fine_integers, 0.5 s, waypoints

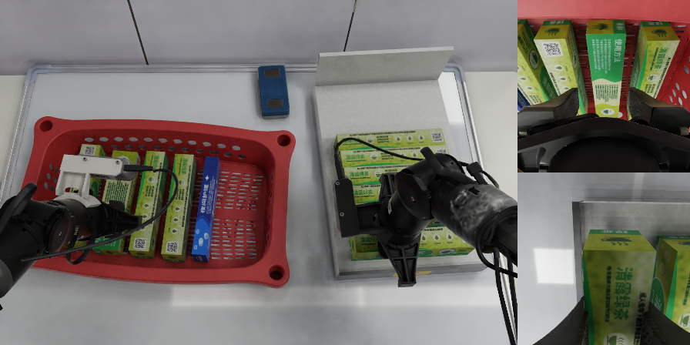R 242 -200 107, 0 1 -100, 100 2 0, 26. L 306 241 107, 41 -5 -91, 13 99 1, 54. Camera 7 0 868, 43 -1 -90, -3 -100 0
24241,-19972,10739,-21855,-22399,-125,2646,30552,24134,10726,1819,27107,-320,5363

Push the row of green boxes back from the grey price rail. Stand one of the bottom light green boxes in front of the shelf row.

24222,-20572,7539,-21858,-22388,-117,920,30552,24134,10526,1819,27110,-227,5356
